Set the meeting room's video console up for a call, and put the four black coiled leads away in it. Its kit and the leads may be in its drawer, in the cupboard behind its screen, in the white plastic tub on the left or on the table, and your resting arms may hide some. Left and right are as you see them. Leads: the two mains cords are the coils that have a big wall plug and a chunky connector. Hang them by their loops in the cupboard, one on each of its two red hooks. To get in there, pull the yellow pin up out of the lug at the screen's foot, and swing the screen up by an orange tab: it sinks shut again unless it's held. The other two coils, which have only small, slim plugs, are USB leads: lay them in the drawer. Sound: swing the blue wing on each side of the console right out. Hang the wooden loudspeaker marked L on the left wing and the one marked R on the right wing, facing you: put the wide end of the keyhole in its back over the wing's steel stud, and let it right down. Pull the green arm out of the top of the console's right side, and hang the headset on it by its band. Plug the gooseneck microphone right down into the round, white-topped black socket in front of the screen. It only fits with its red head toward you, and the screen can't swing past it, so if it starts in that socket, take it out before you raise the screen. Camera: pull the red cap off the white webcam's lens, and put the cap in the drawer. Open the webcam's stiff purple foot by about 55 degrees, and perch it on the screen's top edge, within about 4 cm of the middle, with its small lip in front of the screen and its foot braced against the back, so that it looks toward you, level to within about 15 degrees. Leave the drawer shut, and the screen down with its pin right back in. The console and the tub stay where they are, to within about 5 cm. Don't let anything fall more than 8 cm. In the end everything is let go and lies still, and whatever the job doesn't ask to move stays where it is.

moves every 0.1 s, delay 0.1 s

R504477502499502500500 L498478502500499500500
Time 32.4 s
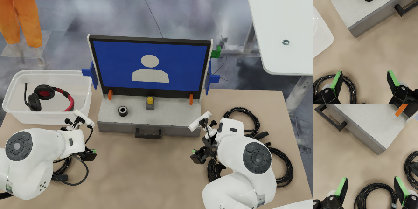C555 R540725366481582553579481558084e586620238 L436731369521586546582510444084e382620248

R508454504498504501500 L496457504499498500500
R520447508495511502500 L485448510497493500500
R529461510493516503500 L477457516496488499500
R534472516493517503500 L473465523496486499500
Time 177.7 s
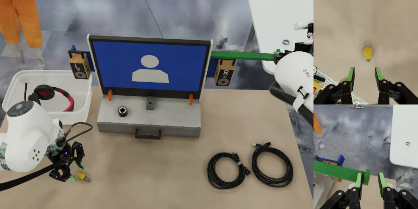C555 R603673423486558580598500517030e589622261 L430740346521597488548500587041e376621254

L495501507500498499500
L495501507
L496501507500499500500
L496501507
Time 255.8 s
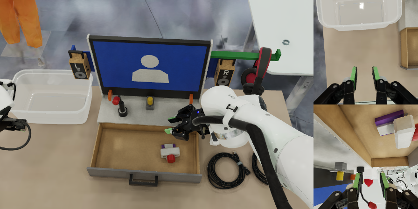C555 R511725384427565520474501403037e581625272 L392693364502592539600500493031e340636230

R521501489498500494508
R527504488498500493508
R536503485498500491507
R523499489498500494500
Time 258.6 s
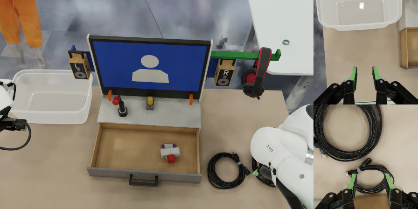C555 R587736349487599503477500403052e579620241 L392693364502592539600500493031e340636230

R517501493499501495500e504500495
R518501493499501496500
R518501492499501496500
R514500493499500496500
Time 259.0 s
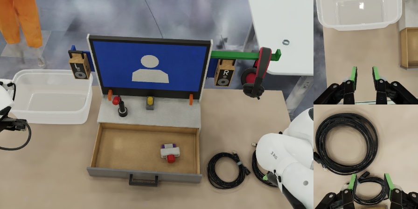C555 R595738346494600501477500403052e580620239 L392693364502592539600500493031e340636230

R511499495500500497500
R509499496500501498500
R509499496500501498500
R508500496500500497500
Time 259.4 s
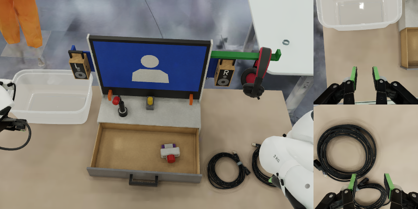C555 R599738344497600501477500403052e580620239 L392693364502592539600500493031e340636230

R508499496
R508500496500501498500
R506499497
R503499499
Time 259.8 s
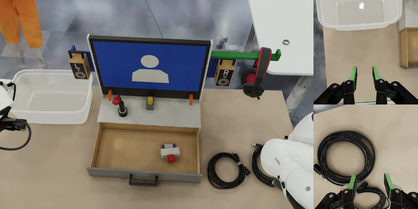C555 R601739343500600500477500403052e579620238 L392693364502592539600500493031e340636230

R501498500
R501498499
R501498499
R501498499
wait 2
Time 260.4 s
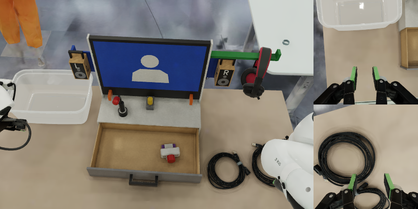C555 R602738343500600500477500403052e579620238 L392693364502592539600500493031e340636230

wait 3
R502514499499503500500
R503524497499506500500
R504526499500505500500
R502519501
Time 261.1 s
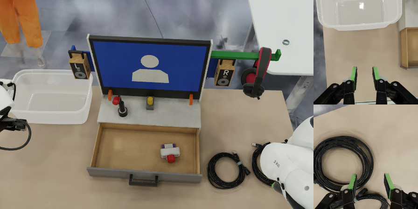C555 R603744341500600499471499404052e580620241 L392693364502592539600500493031e340636230

R500514502
R499514502
R500512502
R501509501
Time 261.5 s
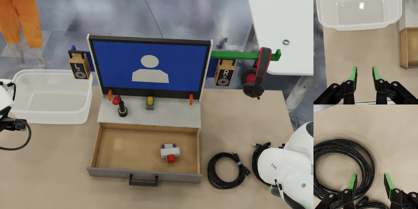C555 R603750341500600499471499404052e582620245 L392693364502592539600500493031e340636230

R501506501
R500507501
R500507501
R500509501
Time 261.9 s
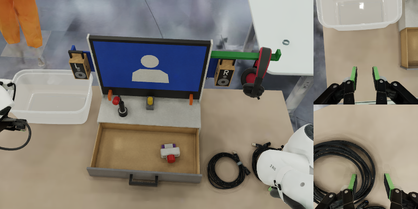C555 R603753341500600499471499404052e583620247 L392693364502592539600500493031e340636230

R501508502
R500504502
hold
R500500501500500500460
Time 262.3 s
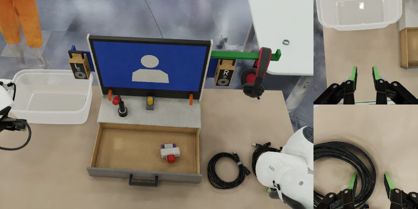C555 R603755341500600499471499404052e583620249 L392693364502592539600500493031e340636230

R500500501500500500460
R501500501500500500460
R500500501500500500460
R500501500500500500468
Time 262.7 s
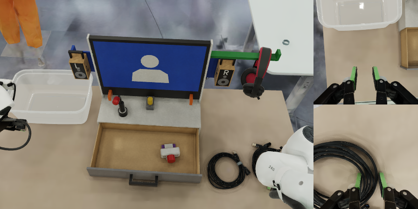C555 R603755342500600500470500404030e583620249 L392693364502592539600500493031e340636230

R500501500500500500472
R500501500500500500473
R500501500500500500473
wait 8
R511480502
R521460504
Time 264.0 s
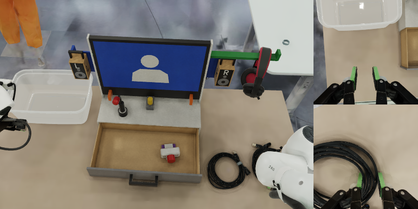C555 R603755342500600500470500404026e583620248 L392693364502592539600500493031e340636230

R508447506500495500490
R484451505499491500490
R466471505500490500490
R467481504500491501490
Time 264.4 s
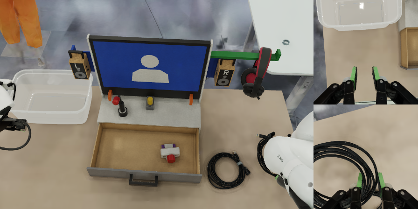C555 R603737344501600499479500402026e580620240 L392693364502592539600500493031e340636230

R468488503500491501490
R479490503500494500490
R478487503500494500490
R474486503500492501490
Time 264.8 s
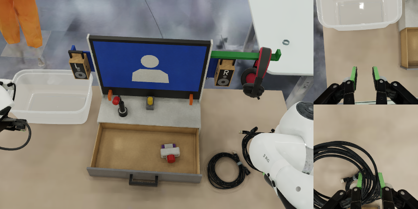C555 R592733346501600499490499401026e579620237 L392693364502592539600500493031e340636230

R464483504500490501490
R477488502500494500490
R480489502500494500490
R474487503501491501490
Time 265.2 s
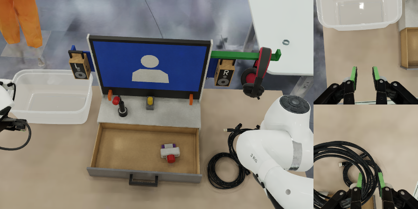C555 R581729348501600499502499400026e578620236 L392693364502592539600500493031e340636230

R464483504500490501490
R477489502500494501490
R480489503500494500490
R474488504500492500490
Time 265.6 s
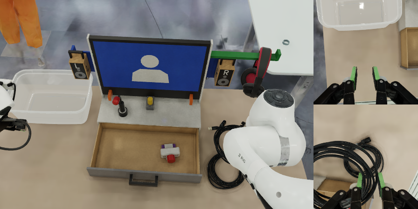C555 R570725349500600500514499401026e577620236 L392693364502592539600500493031e340636230

R463484505500490500490
R478488503500494500490
R481491503500494500490
R474490504500492500490
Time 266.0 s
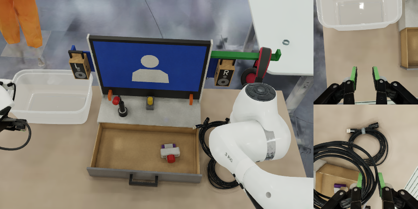C555 R558721351501600500526500403026e577620238 L392693364502592539600500493031e340636230

R463487505500490500490
R478490503500494500490
R481496503500494500490
R473500503500491500490
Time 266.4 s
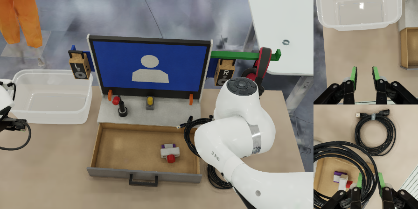C555 R548718353501600500536500407026e577620241 L392693364502592539600500493031e340636230

R461500505500490500490
R477498505500494500490
R481499505500494500490
R474502504500491500490
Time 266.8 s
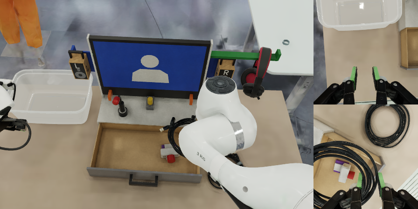C555 R536719355501600500548499412026e577621248 L392693364502592539600500493031e340636230

R462505504500490500490
R477502505500495500490
R480500505500495500490
R474501504501491500490
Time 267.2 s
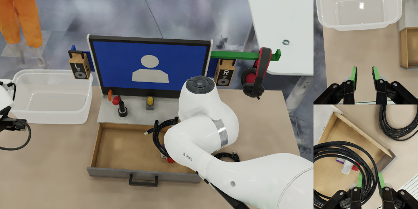C555 R525722356500600499556499417026e576621254 L392693364502592539600500493031e340636230

R463504504501490500490
R478502505500494500490
R480500506500494500490
R473501505500491500490
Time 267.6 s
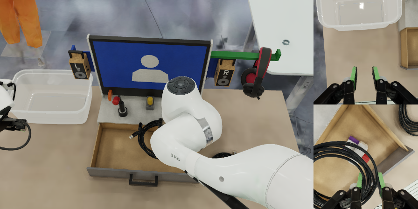C555 R513724358500600500566500425026e575623262 L392693364502592539600500493031e340636230

R463504503500490499490
R478502504500495499490
R480500505500495500490
R474500505501491500490
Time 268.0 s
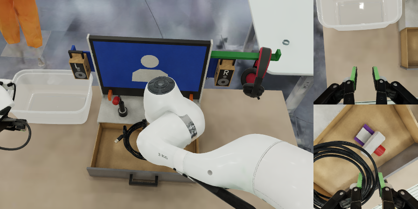C555 R502726360500600499575499434026e573626272 L392693364502592539600500493031e340636230

R463504504500490499490
R478503505500494499490
R486510505500496500490
R487519503501495500490
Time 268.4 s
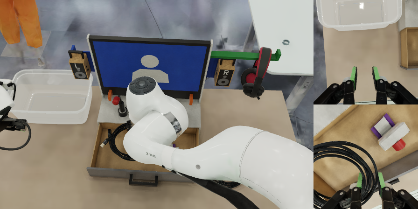C555 R490729362500600499582499443026e570631280 L392693364502592539600500493031e340636230

R481525502501495500490
R489526503
R499521504
R502520502e493503502
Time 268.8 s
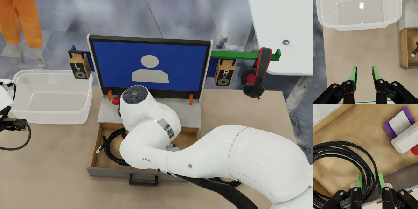C555 R485740362500600499585500447026e568635286 L392693364502592539600500493031e340636230

R500516501e492503501
R499511500
R500504501
R502504502
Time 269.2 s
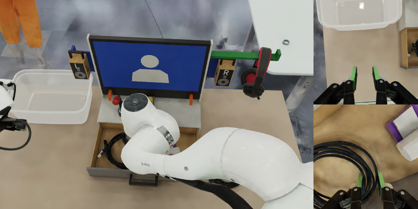C555 R485747362500600500585500447026e566636287 L392693364502592539600500493031e340636230

R501504502
R500506501
R500505502
R500504501
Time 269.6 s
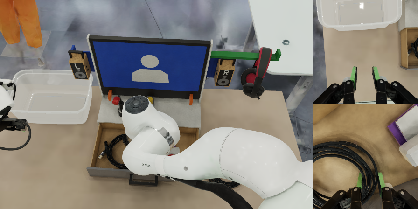C555 R485750362500600500585500447026e566637289 L392693364502592539600500493031e340636230

R501504501
R501504501
R501501502
R500498502
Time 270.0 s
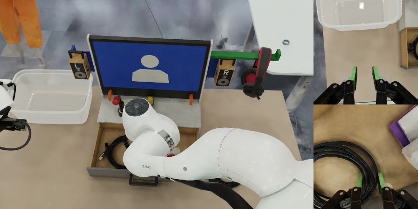C555 R485753362500600500585500447026e566638289 L392693364502592539600500493031e340636230

R500498502500500499514
R500498502500500499514
R500498502500500499514
R501497501501500500508
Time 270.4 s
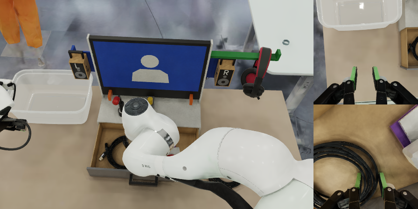C555 R485753363500600499585499447036e566638290 L392693364502592539600500493031e340636230

R501498500
hold
hold
hold
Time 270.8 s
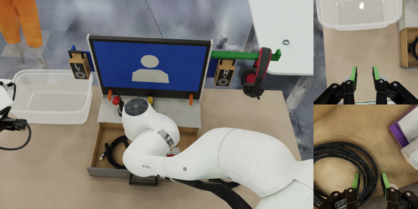C555 R486752363500600500585500447040e566637289 L392693364502592539600500493031e340636230

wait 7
R500486500
R500472500
R501462499
R501465498
R501469501499497501500
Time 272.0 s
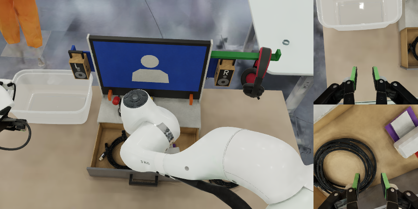C555 R485743363500600501585500447040e566635285 L392693364502592539600500493031e340636230

R501468503499495502500
R502472506500490504500
R501479507500485506500
R501485509500483508500
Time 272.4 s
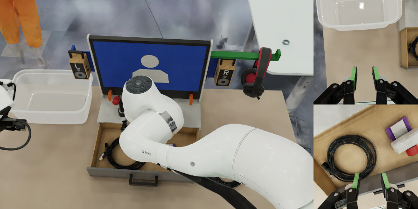C555 R485729365496600501590504458040e569632282 L392693364502592539600500493031e340636230

R501485510500483508500
R500483509500483507500
R499483509500483507500
R500483510500483508500
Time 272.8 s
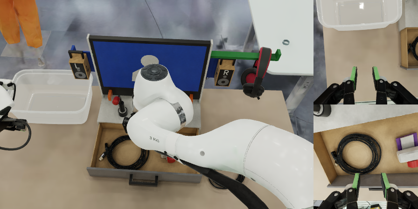C555 R485722369484599499597515482040e572631282 L392693364502592539600500493031e340636230

R501484510501484508500
R504490506502484508500e505497496
R507495503503483508500
R513502501504484508500
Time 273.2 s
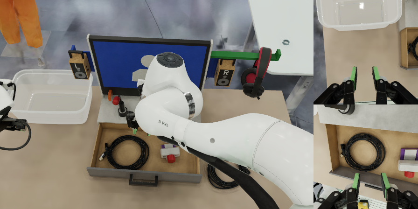C555 R486717373473596497596527508040e575631282 L392693364502592539600500493031e340636230

R516506499504485508500
R517508497505484509500
R517507497505484509500
R517507497506485509500
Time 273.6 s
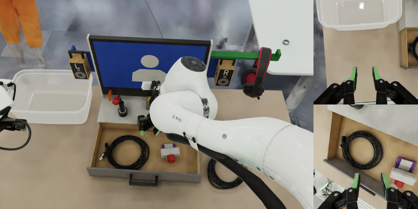C555 R492719373464593496589535530040e578628278 L392693364502592539600500493031e340636230

R516508498506485509500
R516508497507485508500
R517507497506485508500
R516507497507485509500
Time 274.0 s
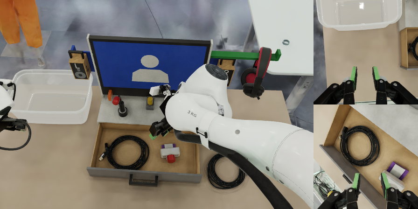C555 R500723373453588495572542555040e581627275 L392693364502592539600500493031e340636230

R517508498507485509500
R516508498508486509500
R516507498508486509500
R516507497509487509500
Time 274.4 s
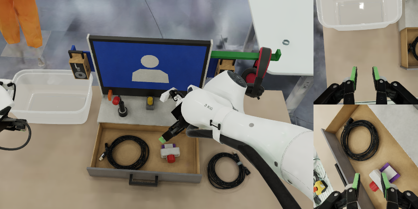C555 R506726372444583494555543572040e583626274 L392693364502592539600500493031e340636230

R517507497509487509500
R516507496509487510500
R516507497509487510500
R516507498510487510500
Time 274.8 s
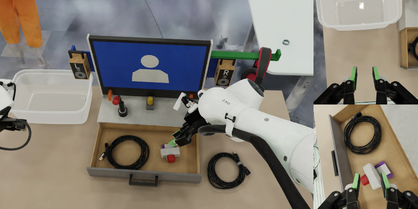C555 R515729371434575493531536588040e586626273 L392693364502592539600500493031e340636230

R515507498510487509500
R515507498511488509500
R515507498511488510500
R509504498506493506500
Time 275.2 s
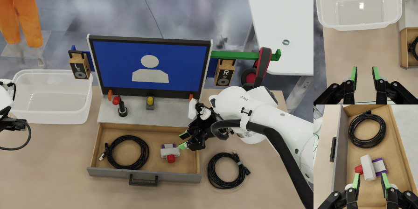C555 R522732371426567492510523597040e590626275 L392693364502592539600500493031e340636230

R507503499505495505500
R507502498508493505500
R510504497507493506500
R507503499503496504500
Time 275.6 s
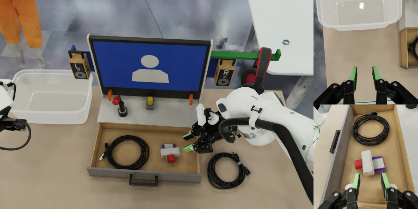C555 R525734371423563492501514599040e593627276 L392693364502592539600500493031e340636230

R502502500502497503500
R503501499504496503500
R506502499504495504500
R507503499504496505500
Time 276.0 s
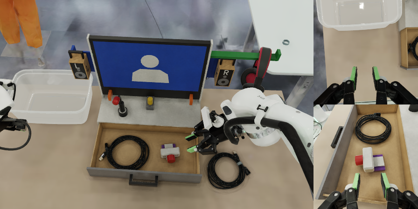C555 R528735370420559491494507600040e596628278 L392693364502592539600500493031e340636230

R506502499504496504500e502502505
R504501499503497503500e499501502
hold
R498499500
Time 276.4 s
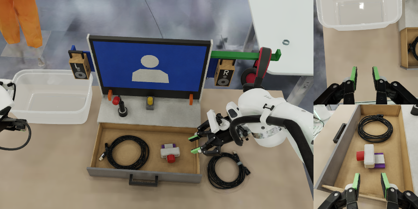C555 R530737370418556490489501599040e597629280 L392693364502592539600500493031e340636230

hold
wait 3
R490506498
R482512497
R480515497501500499500
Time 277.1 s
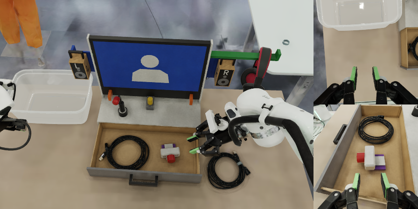C555 R529737370417555489488502599040e597629280 L392693364502592539600500493031e340636230

R486512498
R490507499
R493506499
R494506500
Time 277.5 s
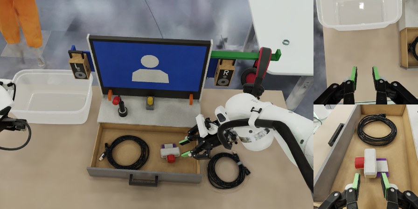C555 R522742369418556489488501599040e596631283 L392693364502592539600500493031e340636230

R494504500
R493505499
R493505499
R495505499
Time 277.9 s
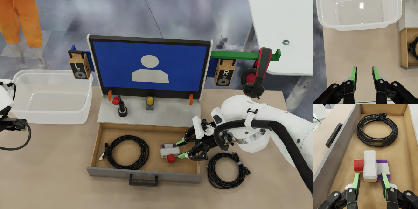C555 R519744369418556489488501599040e596632284 L392693364502592539600500493031e340636230

R495504500
R497502500
hold
R500500501501501500460
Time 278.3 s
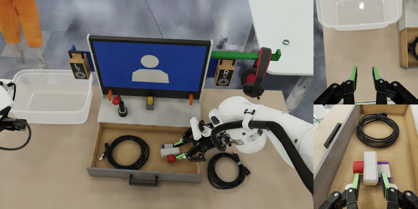C555 R517745368418556489488501599040e596632285 L392693364502592539600500493031e340636230

R500501501501501500460
R500501499501500500463
R501500499500500500471
R501500499500500500472
